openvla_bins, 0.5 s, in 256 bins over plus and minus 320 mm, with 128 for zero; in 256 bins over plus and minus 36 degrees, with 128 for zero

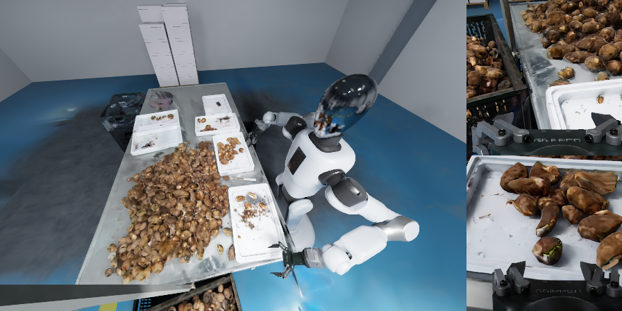R 121 -103 1389, -58 67 46, -31 -70 64, 73. L 172 513 763, -82 34 46, 6 -75 66, 102. Camera 1052, 0 -67 -74

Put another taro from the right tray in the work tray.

120 139 132 128 128 128 181 128 128 128 128 128 128 255
